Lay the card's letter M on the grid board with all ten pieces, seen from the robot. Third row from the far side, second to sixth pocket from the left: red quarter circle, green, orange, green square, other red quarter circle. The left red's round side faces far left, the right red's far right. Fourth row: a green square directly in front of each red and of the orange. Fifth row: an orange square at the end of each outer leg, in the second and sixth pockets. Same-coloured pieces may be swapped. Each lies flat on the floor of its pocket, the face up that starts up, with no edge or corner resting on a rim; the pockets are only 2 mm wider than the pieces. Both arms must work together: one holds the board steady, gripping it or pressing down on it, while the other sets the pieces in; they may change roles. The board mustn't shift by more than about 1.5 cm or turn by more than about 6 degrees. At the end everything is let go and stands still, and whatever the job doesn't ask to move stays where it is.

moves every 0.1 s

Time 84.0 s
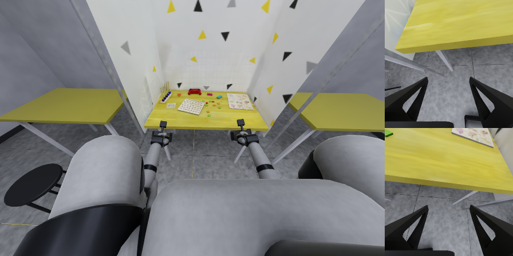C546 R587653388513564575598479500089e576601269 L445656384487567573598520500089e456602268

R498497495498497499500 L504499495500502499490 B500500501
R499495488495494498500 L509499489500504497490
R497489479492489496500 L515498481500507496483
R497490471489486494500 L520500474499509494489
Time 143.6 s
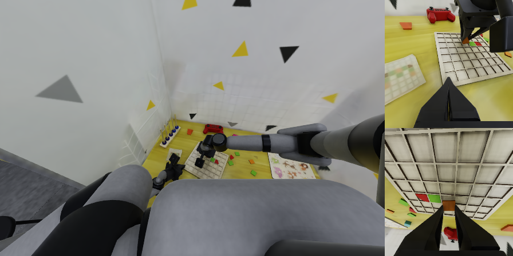C546 R524653337522596515415512551024e587564294 L488655320565549558572485432000e415580235

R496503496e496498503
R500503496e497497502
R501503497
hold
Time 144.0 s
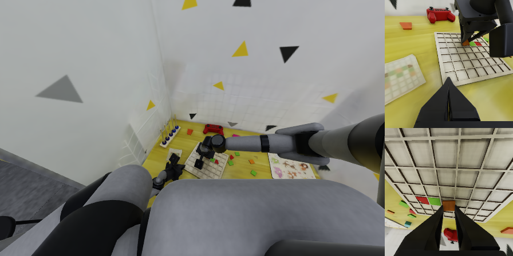C546 R524654336523596515415513550024e586563295 L488655320565549558572485432000e415580235

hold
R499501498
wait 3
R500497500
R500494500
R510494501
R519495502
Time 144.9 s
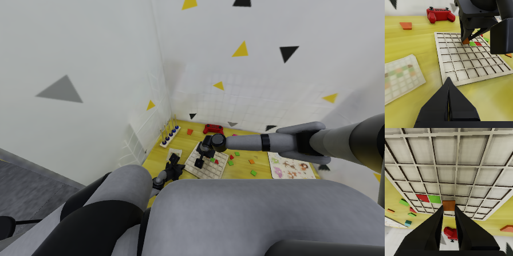C546 R525653336523596515415513550024e587562295 L488655320565549558572485432000e415580235

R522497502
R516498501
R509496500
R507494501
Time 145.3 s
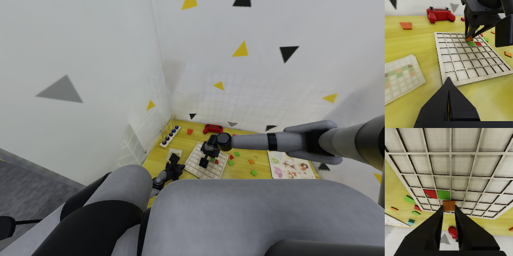C546 R530652337524596515415514550024e590560293 L488655320565549558572485432000e415580235

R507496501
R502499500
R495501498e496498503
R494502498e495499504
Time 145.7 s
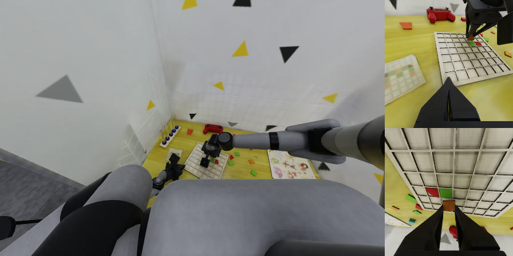C546 R530652337524596515415513550024e591559293 L488655320565549558572485432000e415580235

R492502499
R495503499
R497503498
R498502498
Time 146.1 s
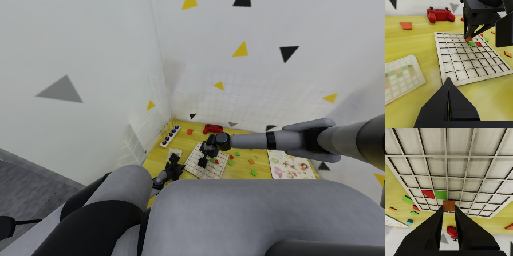C546 R528652337523596515414512550024e589559294 L488655320565549558572485432000e415580235

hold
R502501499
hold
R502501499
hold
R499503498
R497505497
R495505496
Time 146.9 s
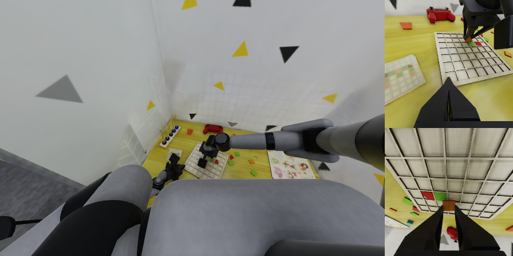C546 R528653336523596515415513550024e589560294 L488655320565549558572485432000e415580235

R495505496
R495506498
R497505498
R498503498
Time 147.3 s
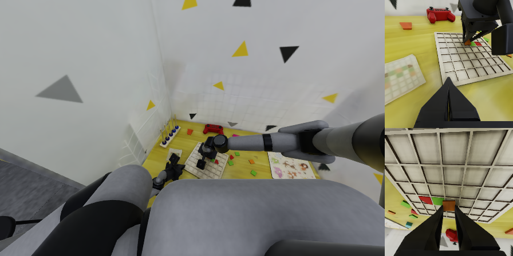C546 R526655335523596515415513550024e587561295 L488655320565549558572485432000e415580235

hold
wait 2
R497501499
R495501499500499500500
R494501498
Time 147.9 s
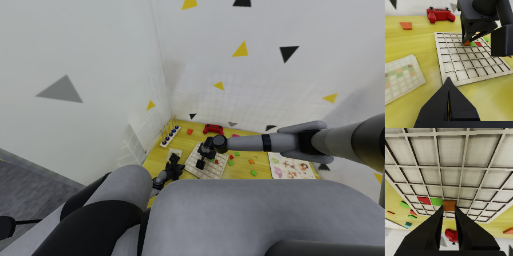C546 R525655335523596515414512550024e587562295 L488655320565549558572485432000e415580235

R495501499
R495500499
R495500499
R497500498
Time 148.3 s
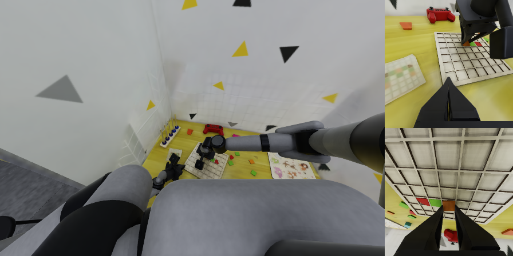C546 R524655335523596515414513550024e586562295 L488655320565549558572485432000e415580235

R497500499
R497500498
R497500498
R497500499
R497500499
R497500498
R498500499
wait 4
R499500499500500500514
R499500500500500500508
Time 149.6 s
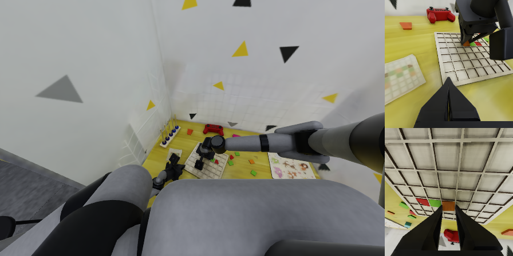C546 R523655335523596515414513550030e586563295 L488655320565549558572485432000e415580235

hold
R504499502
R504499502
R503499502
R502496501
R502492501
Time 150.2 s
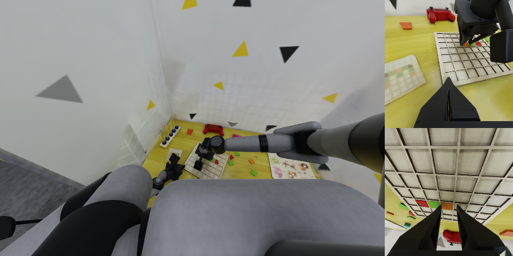C546 R523655334523596515414513549032e586563295 L488655320565549558572485432000e415580235

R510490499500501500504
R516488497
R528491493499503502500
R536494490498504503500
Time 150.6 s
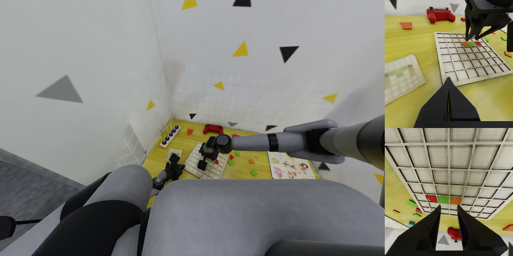C546 R529651332521597514415511551035e592558293 L488655320565549558572485432000e415580235

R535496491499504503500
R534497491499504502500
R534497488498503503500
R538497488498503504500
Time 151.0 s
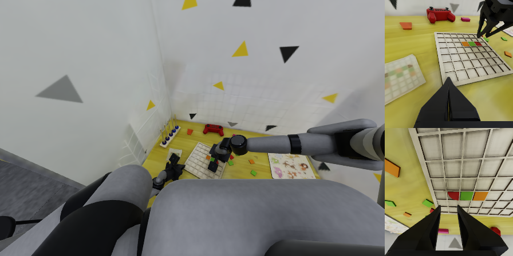C546 R542650328516598511417508554035e601552286 L488655320565549558572485432000e415580235

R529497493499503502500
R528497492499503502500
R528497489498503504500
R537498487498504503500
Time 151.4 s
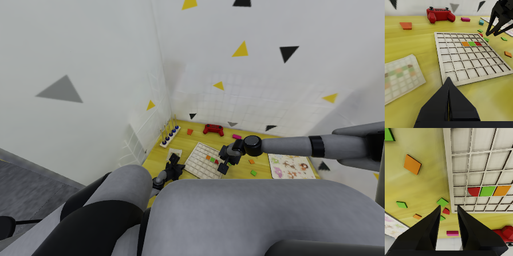C546 R553650324512599508418505557035e608546279 L488655320565549558572485432000e415580235

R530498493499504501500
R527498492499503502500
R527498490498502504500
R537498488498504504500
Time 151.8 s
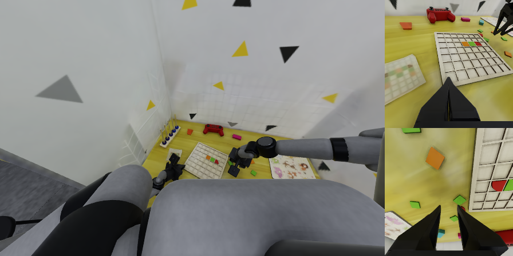C546 R563650319508600505420503560035e612541273 L488655320565549558572485432000e415580235

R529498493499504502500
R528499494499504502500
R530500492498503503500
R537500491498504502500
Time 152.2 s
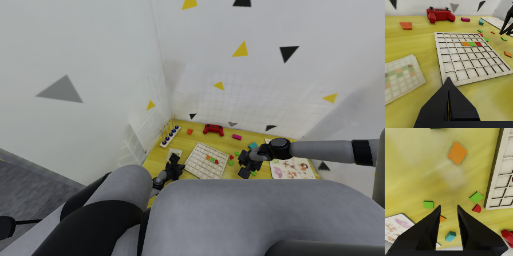C546 R574650315503600502422501563035e614536267 L488655320565549558572485432000e415580235

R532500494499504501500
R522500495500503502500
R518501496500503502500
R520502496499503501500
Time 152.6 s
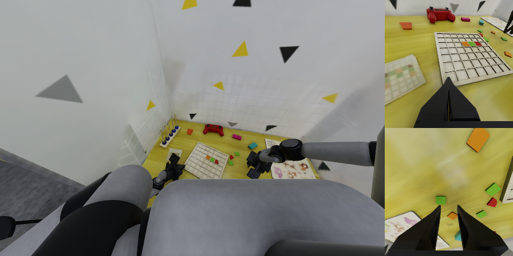C546 R583650313501600502424500565035e616533264 L488655320565549558572485432000e415580235

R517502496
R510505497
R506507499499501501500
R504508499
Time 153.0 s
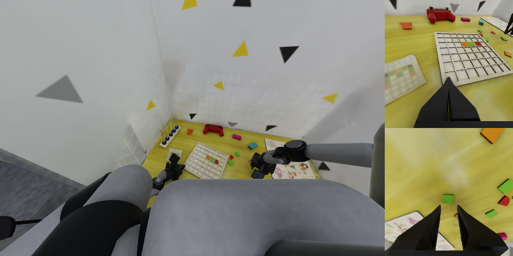C546 R587652312501600500426501567035e616533264 L488655320565549558572485432000e415580235

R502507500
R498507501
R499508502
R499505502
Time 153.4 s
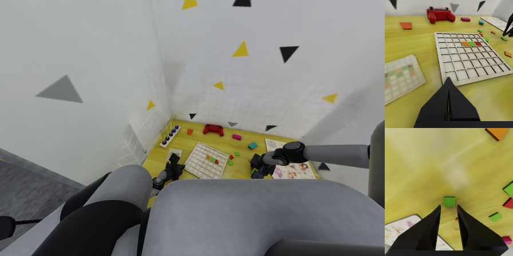C546 R587655311500600499426501567035e616535264 L488655320565549558572485432000e415580235

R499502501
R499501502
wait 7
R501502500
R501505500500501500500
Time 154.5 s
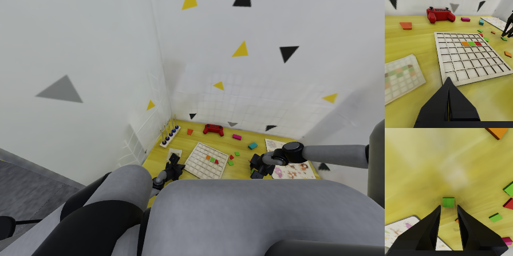C546 R587656312500600500426500567035e616536265 L488655320565549558572485432000e415580235

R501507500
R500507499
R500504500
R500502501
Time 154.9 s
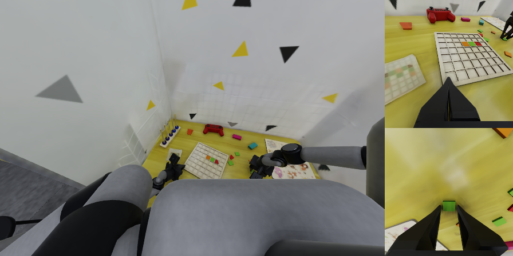C546 R587658311499600499426500568035e616537265 L488655320565549558572485432000e415580235

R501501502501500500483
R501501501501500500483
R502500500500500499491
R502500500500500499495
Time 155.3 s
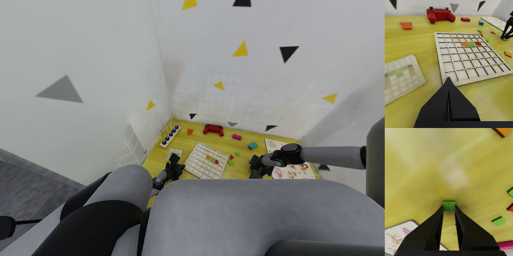C546 R587658312499600500427499568023e615537265 L488655320565549558572485432000e415580235

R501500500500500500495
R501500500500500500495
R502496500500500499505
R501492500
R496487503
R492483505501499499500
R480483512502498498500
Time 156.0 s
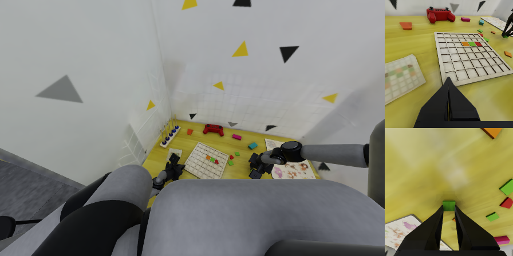C546 R586654314502600501426501567023e615536266 L488655320565549558572485432000e415580235

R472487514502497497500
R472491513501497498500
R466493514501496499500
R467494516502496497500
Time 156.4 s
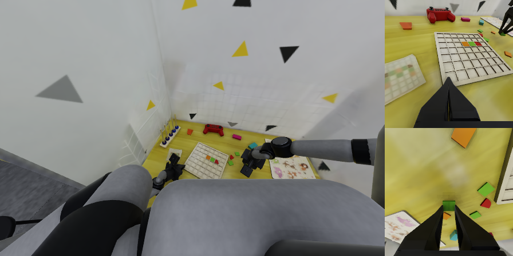C546 R576651319506600502425503566024e614537269 L488655320565549558572485432000e415580235

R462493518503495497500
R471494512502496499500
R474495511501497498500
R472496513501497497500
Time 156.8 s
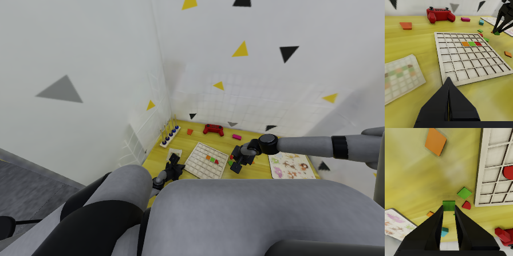C546 R565650324510599505422505563024e611542274 L488655320565549558572485432000e415580235

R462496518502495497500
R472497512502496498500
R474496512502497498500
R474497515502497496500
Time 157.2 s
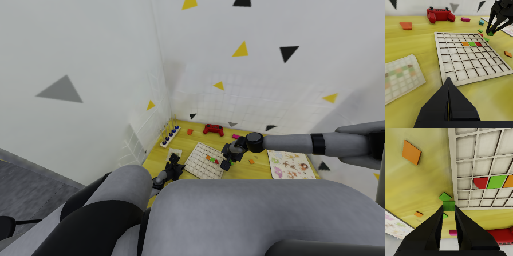C546 R554650328514599507419507559024e607547281 L488655320565549558572485432000e415580235

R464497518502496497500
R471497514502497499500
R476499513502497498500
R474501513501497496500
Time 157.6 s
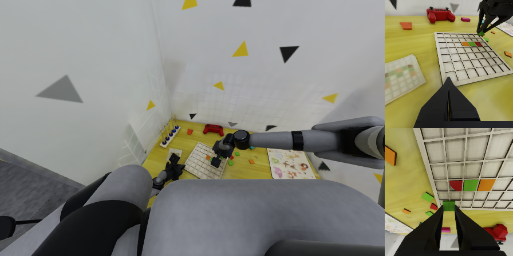C546 R543650334518598510417509556024e600552287 L488655320565549558572485432000e415580235

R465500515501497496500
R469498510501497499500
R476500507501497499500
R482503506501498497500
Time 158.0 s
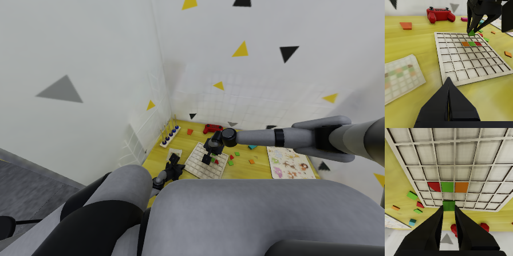C546 R533650339521597513416511553024e593556293 L488655320565549558572485432000e415580235

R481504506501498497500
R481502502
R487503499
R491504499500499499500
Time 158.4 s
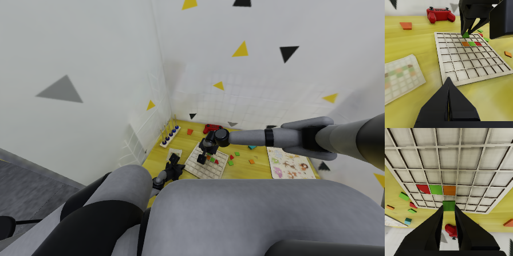C546 R527651340522596514415512551024e588559296 L488655320565549558572485432000e415580235

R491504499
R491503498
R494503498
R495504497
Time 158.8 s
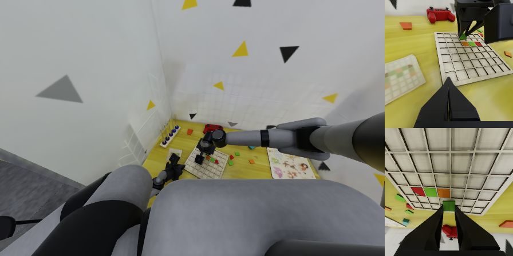C546 R524651341522596515415511551024e586561296 L488655320565549558572485432000e415580235

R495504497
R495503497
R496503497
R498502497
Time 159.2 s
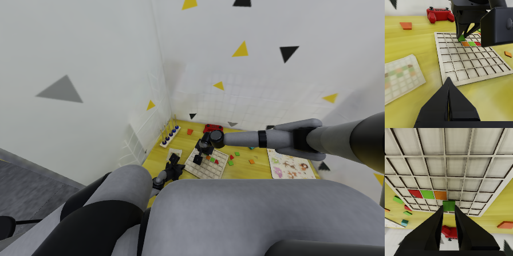C546 R522652340522596515415511551024e584562297 L488655320565549558572485432000e415580235

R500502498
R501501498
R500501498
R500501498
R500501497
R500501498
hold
